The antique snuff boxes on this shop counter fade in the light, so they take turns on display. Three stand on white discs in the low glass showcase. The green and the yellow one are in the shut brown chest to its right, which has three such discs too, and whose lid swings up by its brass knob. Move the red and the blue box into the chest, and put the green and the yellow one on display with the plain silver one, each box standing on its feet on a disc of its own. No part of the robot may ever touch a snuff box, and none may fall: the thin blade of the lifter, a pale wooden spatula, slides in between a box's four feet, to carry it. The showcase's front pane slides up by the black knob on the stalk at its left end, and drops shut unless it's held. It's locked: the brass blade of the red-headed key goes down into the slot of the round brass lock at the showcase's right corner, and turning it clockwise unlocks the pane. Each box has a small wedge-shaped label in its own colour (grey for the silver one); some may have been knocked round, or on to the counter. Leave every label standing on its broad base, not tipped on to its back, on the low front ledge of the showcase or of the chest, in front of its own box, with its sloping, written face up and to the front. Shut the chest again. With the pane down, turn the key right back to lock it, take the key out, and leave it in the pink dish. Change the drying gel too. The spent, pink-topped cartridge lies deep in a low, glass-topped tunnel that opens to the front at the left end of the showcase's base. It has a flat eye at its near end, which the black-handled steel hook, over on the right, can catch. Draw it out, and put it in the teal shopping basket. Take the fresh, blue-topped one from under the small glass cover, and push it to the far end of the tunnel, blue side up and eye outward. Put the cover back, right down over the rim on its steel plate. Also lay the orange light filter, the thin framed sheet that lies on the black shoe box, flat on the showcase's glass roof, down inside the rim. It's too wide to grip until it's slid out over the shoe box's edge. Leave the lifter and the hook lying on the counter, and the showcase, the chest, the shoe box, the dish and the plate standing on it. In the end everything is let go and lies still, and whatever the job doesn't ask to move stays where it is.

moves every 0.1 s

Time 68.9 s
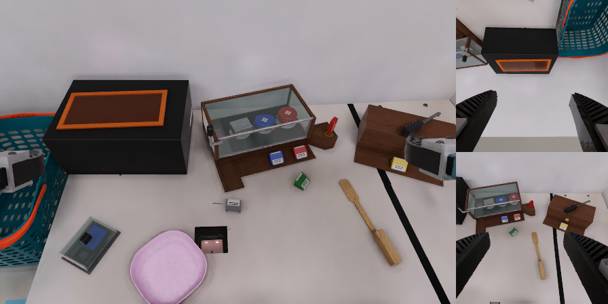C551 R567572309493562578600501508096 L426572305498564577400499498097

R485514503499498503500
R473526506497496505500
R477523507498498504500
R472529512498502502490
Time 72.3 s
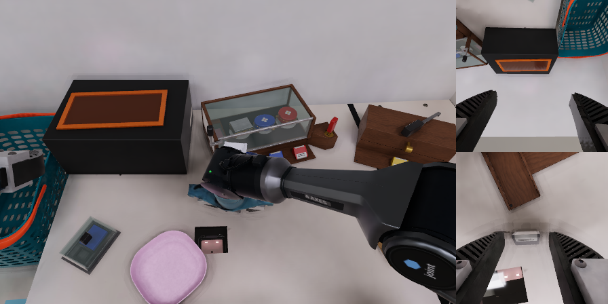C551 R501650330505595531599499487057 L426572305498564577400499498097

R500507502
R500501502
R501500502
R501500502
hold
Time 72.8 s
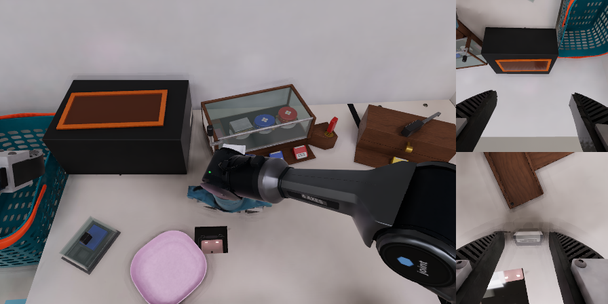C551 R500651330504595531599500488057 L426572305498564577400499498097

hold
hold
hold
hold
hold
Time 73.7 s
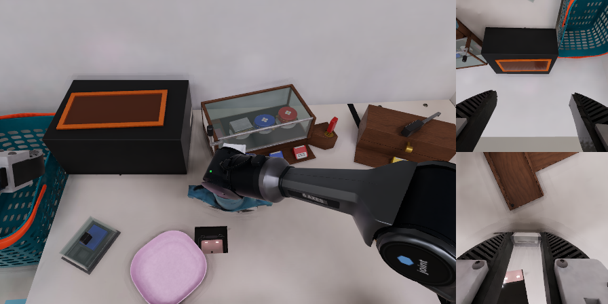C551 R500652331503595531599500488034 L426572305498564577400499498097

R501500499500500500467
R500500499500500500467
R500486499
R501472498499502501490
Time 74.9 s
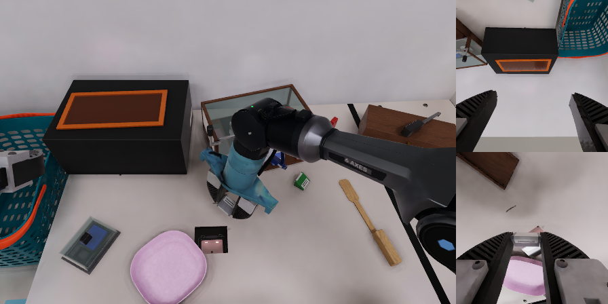C551 R496638323478597501573517434034 L426572305498564577400499498097

R467500501479532520490
R459505508479531520490
R453510514479532520490
R450510518479532520490
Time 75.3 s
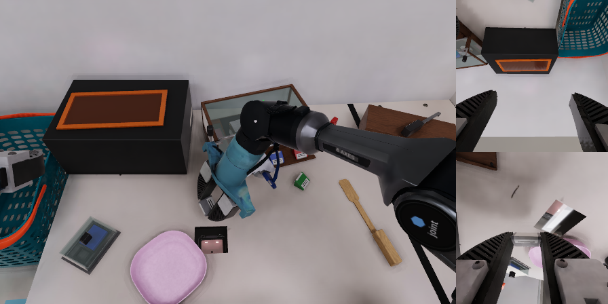C551 R485640325456589491542512410034 L426572305498564577400499498097

R453516519482529518490
R457520518484526517490
R471522513490517511490
R484522508494510506490
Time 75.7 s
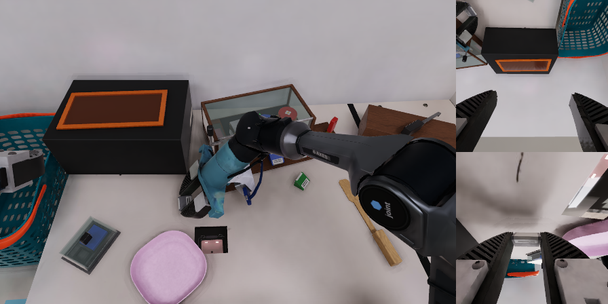C551 R473647330440580492516502401034 L426572305498564577400499498097

R494516504497504503490
R497509501
R498503501
R498502501
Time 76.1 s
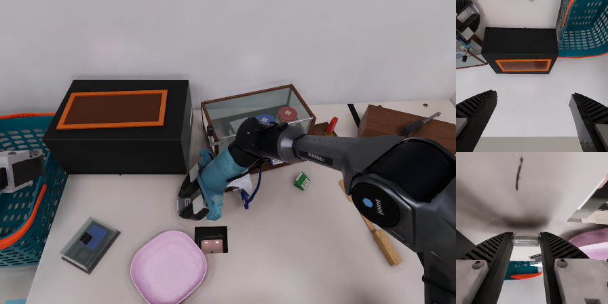C551 R472649331439578492514501401034 L426572305498564577400499498097

R499502500
hold
hold
hold
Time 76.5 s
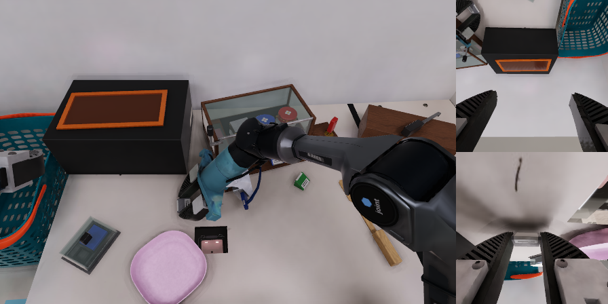C551 R472650331438578492514501401034 L426572305498564577400499498097

hold
hold
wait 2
R500499501501500500515
R500499501501500500515
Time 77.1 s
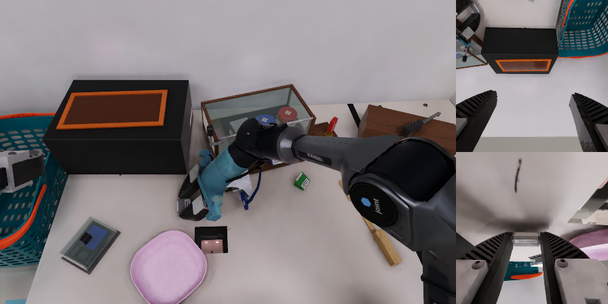C551 R472650331438578492514500401039 L426572305498564577400499498097

R500499500500500500513
hold
hold
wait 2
R505485501
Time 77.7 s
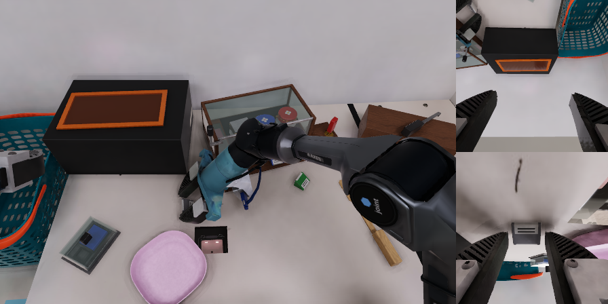C551 R472650331438578492513501401047 L426572305498564577400499498097

R511470501
R526451496505500500500
R538438490508499500500
R550434483511498501500
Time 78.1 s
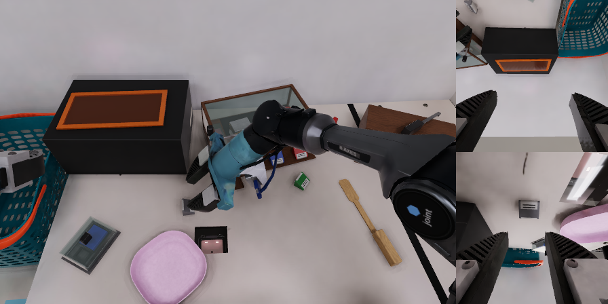C551 R480634331437577499512508401047 L426572305498564577400499498097

R557436479512498501500
R561439477514498500500
R562439476515498499500
R566444480517499495500
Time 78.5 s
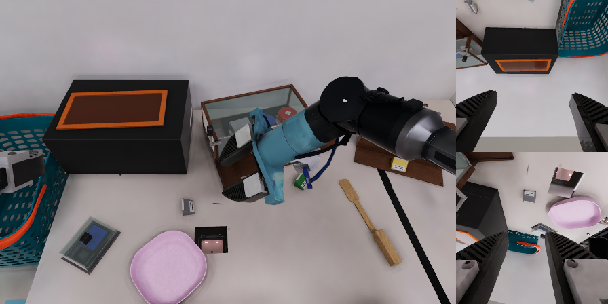C551 R498611325435575512511524404047 L426572305498564577400499498097

R570448484518500490500
R578461494520504480500
R584471502522508473500
R585482514523511467500
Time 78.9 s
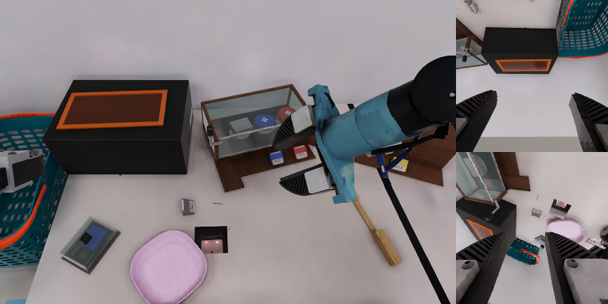C551 R522597322452582532514543411047 L426572305498564577400499498097

R584490521524513463500
R582496525523514461500
R580497526523514460500
R580498526521514460500
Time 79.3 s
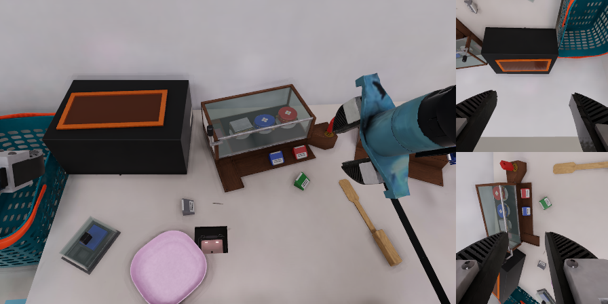C551 R548596329494583556522556420047 L426572305498564577400499498097

R579498526521513459500
R580499531517510458500
R580501535513507457500
R576509545505504460500
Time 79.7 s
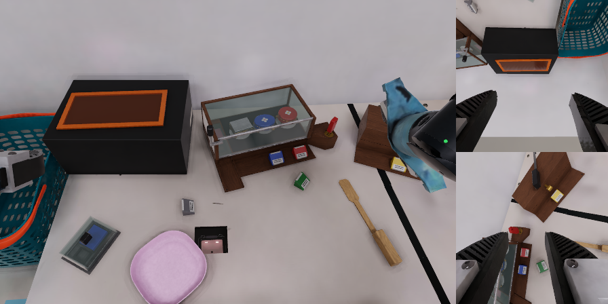C551 R574597338536566566539554425047 L426572305498564577400499498097

R572519552499504462500
R561530558488501471500
R553537562480499478500
R545538563475498485500
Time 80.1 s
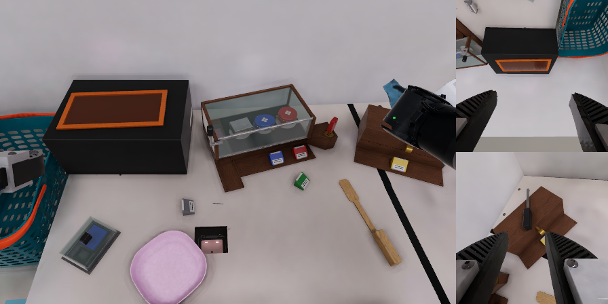C551 R595608355557562554548528417047 L426572305498564577400499498097

R541537562473498488500
R531531549477498492500
R524525536481499494500
R515513517489500496500
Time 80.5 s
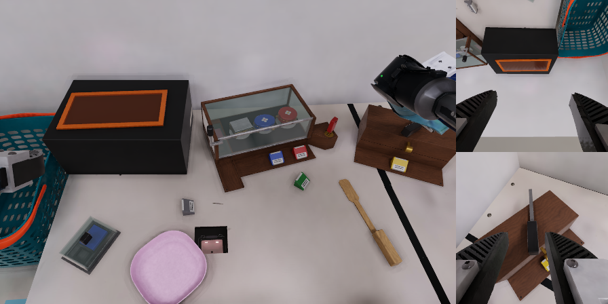C551 R605619372560569540552505415047 L426572305498564577400499498097

R508505506494500497500
R504500499497500498500
R503498499
R503498499
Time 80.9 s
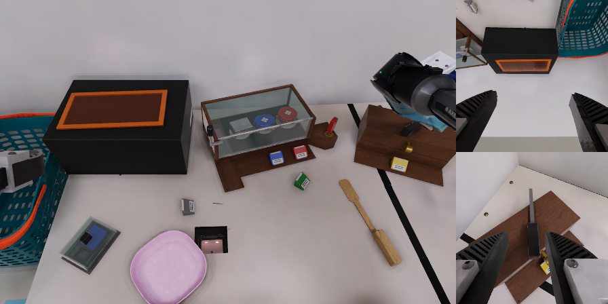C551 R606620372561570539552502415047 L426572305498564577400499498097

R503498499
R503499499
R502499499
hold
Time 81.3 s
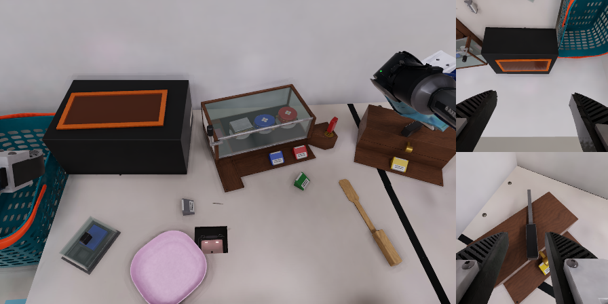C551 R606620372561569538552501414047 L426572305498564577400499498097

hold
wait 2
R505508502501499499500
R509516503501497499500
R512525505500497500500
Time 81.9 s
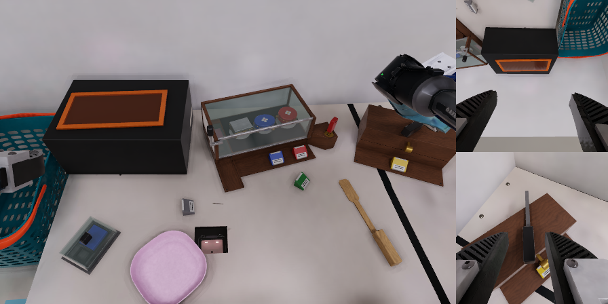C551 R609622372562569538552500415047 L426572305498564577400499498097

R512531507500496500500
R509528507
R506524506
R502514505
